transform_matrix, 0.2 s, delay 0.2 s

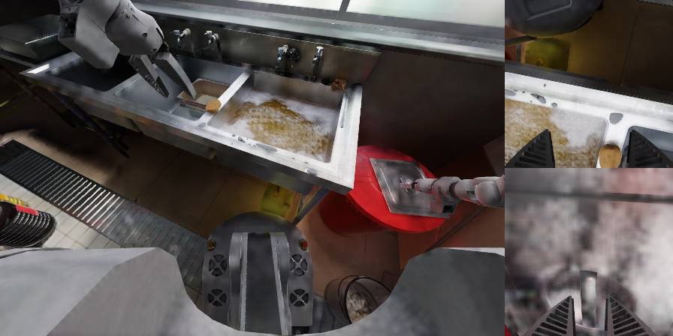R 395 -753 -248, 50 -22 -84, 11 97 -19, 32. L 448 229 210, 25 -19 -95, 26 96 -12, 79. Base. Head 0 57. Camera 44 25 449, 55 0 -84, 0 -100 0
right matrix: -0.860 0.111 0.498 0.395 -0.004 0.975 -0.223 -0.753 -0.511 -0.194 -0.838 -0.248; gripper: 0.032
left matrix: -0.934 0.256 0.249 0.448 0.213 0.959 -0.186 0.229 -0.287 -0.120 -0.950 0.210; gripper: 0.079
base: 0.000 0.000 0.000
head: 0.000 1.001

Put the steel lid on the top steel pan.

right matrix: -0.861 0.103 0.497 0.395 -0.011 0.975 -0.221 -0.751 -0.508 -0.196 -0.839 -0.249; gripper: 0.033
left gripper: 0.080
base: 0.000 0.000 0.001
